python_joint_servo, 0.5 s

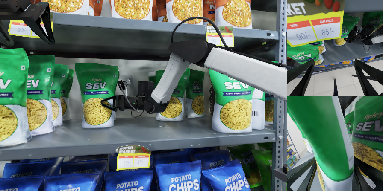R joints 32 150 95 60 -50 4, 458 138 110, 15 99 5, 99 -14 -2, 82. L joints 2 30 51 -54 11 7, 198 277 277, 83 -15 -54, -18 -98 0, 97. Camera -150 64 156, 99 -16 -3, -16 -99 0
right.servo_j([0.557, 2.624, 1.654, 1.043, -0.865, 0.074])
right.gripper.move(0.082)
left.servo_j([0.039, 0.526, 0.887, -0.948, 0.185, 0.123])
left.gripper.move(0.097)

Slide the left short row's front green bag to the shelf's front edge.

right.servo_j([0.595, 2.570, 1.530, 1.128, -0.774, 0.082])
right.gripper.move(0.076)
left.gripper.move(0.098)
